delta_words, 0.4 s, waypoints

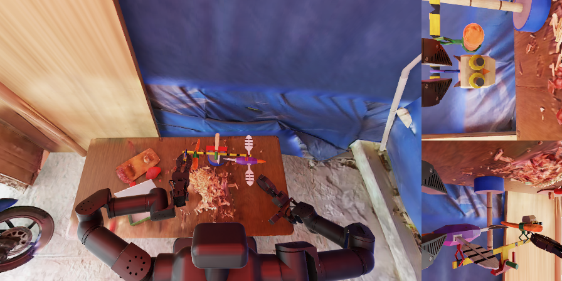R 249 1151 341, -66 -1 75, 2 -100 0, 61. L -145 1046 428, 6 31 95, -100 1 6, 20. Camera 1268, -1 90 44, 100 1 0

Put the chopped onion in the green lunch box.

R right 0 tipaway 0 open 1 L left 1 up 3 near 9 tipaway 0 open 3
